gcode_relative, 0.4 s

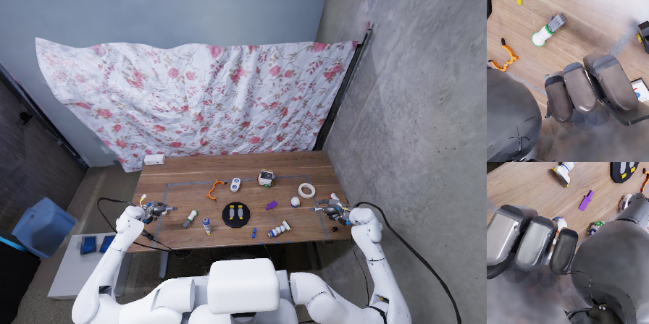R 381 -397 289, 10 75 -65, -52 60 60, 94, tips -57 -103 236, -63 -215 241, -20 -140 138, -1 -142 133, 16 -149 128. L 450 369 220, -10 -70 -71, 42 62 -67, 94, tips -98 111 211, -104 224 214, -43 152 124, -25 150 119, -8 162 111. Camera -118 13 1284, 65 -4 -76, -6 -100 1

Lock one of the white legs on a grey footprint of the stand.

T2 G91 G1 X-8.8 Y-41.1 Z-26.0 A5.1 B-11.1 C-10.8 S88.2
T2 M100 (thumb) 0.5 1.6 0.5
T2 M100 (index) 0.5 -1.0 0.4
